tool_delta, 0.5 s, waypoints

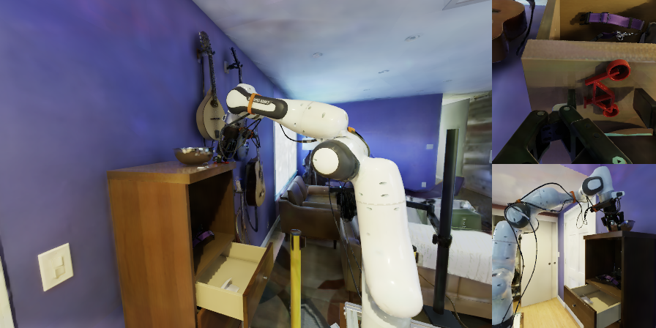R -116 86 917, -38 92 12, -32 -1 -95, 59. Camera 702, 0 12 99, 100 4 0

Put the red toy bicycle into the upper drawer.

R500500501500499499496
